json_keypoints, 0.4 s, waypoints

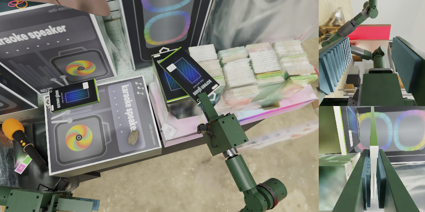R 714 -289 159, 99 13 3, -2 -5 100, 6. L 527 52 148, -36 -93 0, 0 0 100, 45. Base. Camera 526 -116 713, 33 -9 -94, -26 -97 0
{"right": {"points": [595.4, -304.7, 155.8, 714.6, -288.4, 146.2, 714.1, -289.7, 172.0]}, "left": {"points": [569.6, 164.4, 147.6, 526.5, 52.4, 180.1, 526.8, 52.2, 115.4]}, "base": [0.0, 0.0, 0.000]}

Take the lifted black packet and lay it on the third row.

{"right": {"points": [597.6, -339.4, 153.2, 715.7, -361.6, 144.6, 715.3, -362.1, 164.6]}, "left": {"points": [569.5, 164.2, 147.9, 526.4, 52.2, 180.4, 526.7, 52.1, 115.4]}, "base": [-0.1, -0.1, 0.000]}
